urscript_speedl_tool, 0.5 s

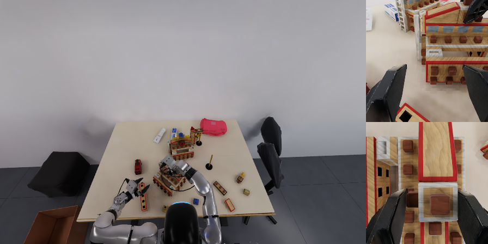R -75 874 417, -40 87 30, 62 1 79, 44. L -223 873 341, 61 26 75, 77 0 -63, 58. Camera 1004, 0 72 70, 100 -1 0

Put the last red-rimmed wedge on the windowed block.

speedl(in_tool([0.000, 0.000, -0.001, 0.00, -0.01, -0.01]), a=5) # right
rq_move(59) # right
speedl(in_tool([0.000, 0.000, 0.000, 0.00, 0.00, 0.00]), a=5) # left
rq_move(71) # left
